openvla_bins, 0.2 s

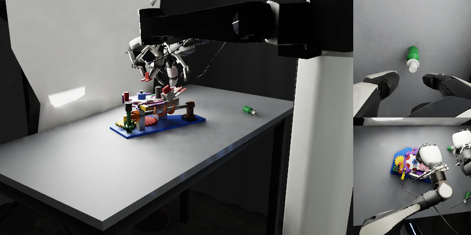R -38 -144 1714, 13 89 43, -75 -20 63, 32, tips -12 -101 80, -12 -43 86, -23 -74 14, -41 -74 7, -58 -73 -5. L -103 -154 1490, 5 86 50, -90 -18 39, 11, tips 13 -90 76, 14 -52 75, 18 -72 14, 35 -73 4, 53 -71 -3. Camera 492, 0 -95 -31

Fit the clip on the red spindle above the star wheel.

128 128 128 128 128 128 99 128 128 128 128 128 128 128 128 128 128 128 128 128 128 128 127 137 131 121 127 125 0 128 128 128 128 128 128 128 128 128 128 128 128 128 128 128
